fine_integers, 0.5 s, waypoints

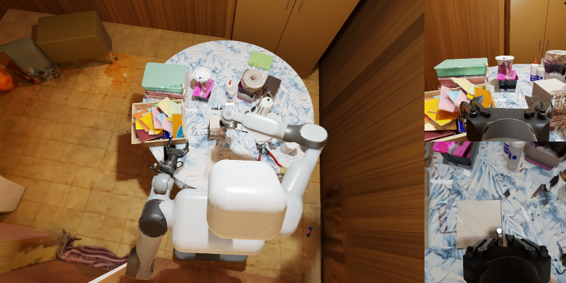R 520 -47 164, 26 1 -96, 8 -100 1, 19. L 415 211 203, 95 -16 -25, -17 -99 0, 89. Camera -13 34 1338, 34 0 -94, 4 -100 2
52022,-4723,16357,-31088,-1232,-4166,1851,41508,21118,20327,24009,-2049,18555,8940

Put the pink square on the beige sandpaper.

51789,-4498,15856,-31051,-1310,-4110,469,41508,21118,20327,24009,-2049,18555,8940
